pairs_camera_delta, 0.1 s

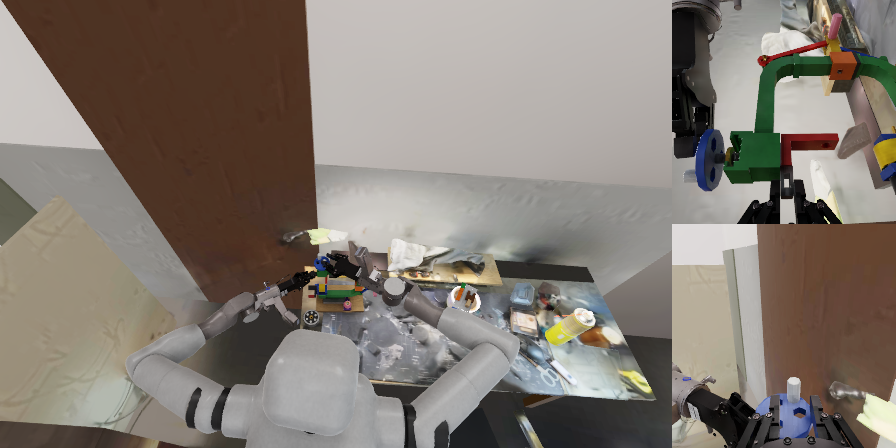R -32 128 1061, -86 -35 37, 51 -64 58, 28. L -89 194 1128, 86 -36 36, -4 66 75, 12. Camera 1193, 2 -65 -76

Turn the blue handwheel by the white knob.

R: position x=+0 y=-2 z=-2 rotation rx=+0.3 ry=-0.2 rz=+0.2 grip=-1 | L: rotation rx=+0.1 ry=+0.1 rz=+0.0 grip=-12
